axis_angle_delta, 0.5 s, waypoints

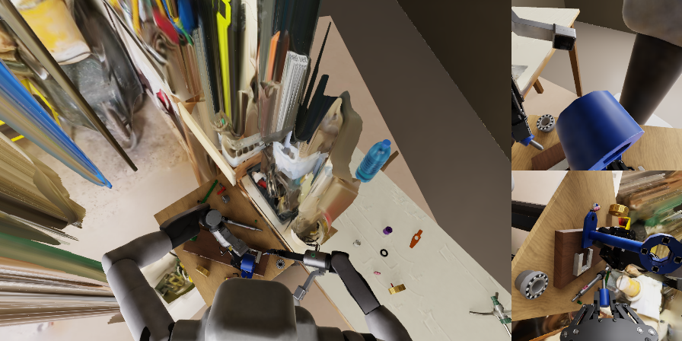R 301 -45 51, 22 87 -43, -3 45 89, 13. L 247 41 5, -53 -56 -64, -73 68 1, 19. Camera 37 12 1202, 47 2 -88, 5 -100 1

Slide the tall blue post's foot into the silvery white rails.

right position: 0.1 0.0 0.0; rotation: -0.85 -0.52 0.06 0.1; gripper: 0.0
left position: 0.2 -0.8 -0.6; rotation: -0.74 0.33 0.58 0.3; gripper: 0.0
